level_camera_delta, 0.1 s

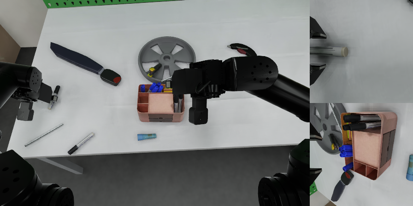R 40 614 387, -43 78 46, -90 -36 -24, 44. L -521 836 459, 3 97 26, -99 0 14, 40. Camera 857, -4 89 46, 100 4 0

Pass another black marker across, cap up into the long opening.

R501502500500500500501 L500500500500500500495
